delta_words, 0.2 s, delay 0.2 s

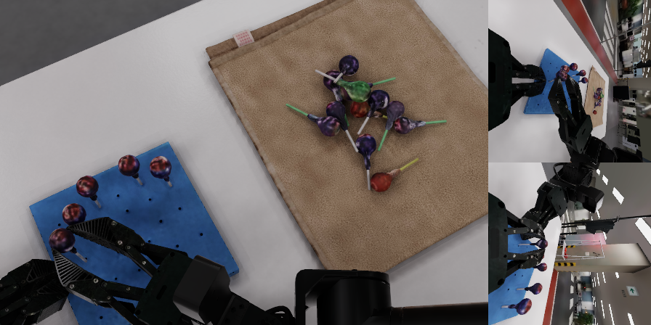R -199 662 197, -89 8 45, 46 5 89, 27. L -214 718 176, 52 62 59, 73 3 -68, 0. Camera 745, 0 91 41, 100 0 0

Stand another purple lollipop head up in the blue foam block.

R right 1 down 6 away 2 tipaway 0 close 27 L left 3 down 16 near 9 tipnear 2 ccw 1 tipleft 1
